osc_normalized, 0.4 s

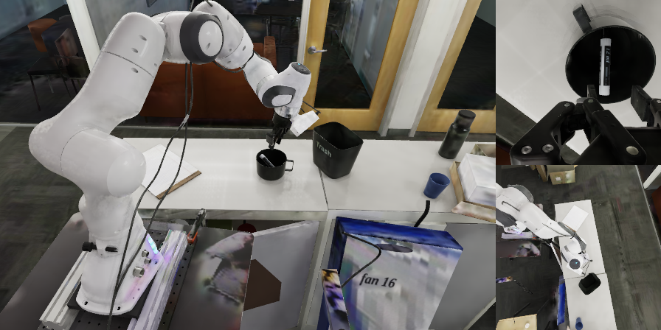R 595 -332 157, 12 20 -97, -86 51 0, 42. Camera -440 -385 912, 76 12 -64, 15 -99 0

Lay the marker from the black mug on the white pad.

[0.026, 0.064, -0.307, -0.023, 0.001, 0.001, 0.03]
